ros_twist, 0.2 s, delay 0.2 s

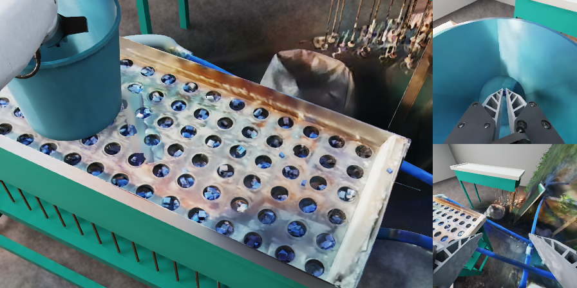R 554 -292 240, 78 22 -59, 29 -96 2, 82. L 613 570 189, 52 31 -80, 50 -87 -2, 5. Camera 3 2 865, 57 23 -79, 36 -93 -2

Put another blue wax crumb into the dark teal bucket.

right_twist: {linear: {x: 0.000, y: 0.000, z: 0.000}, angular: {x: 0.00, y: 0.00, z: 0.00}}
right_gripper: {position: 0.082}
left_twist: {linear: {x: 0.003, y: 0.019, z: -0.041}, angular: {x: -0.03, y: 0.06, z: 0.04}}
left_gripper: {position: 0.000}
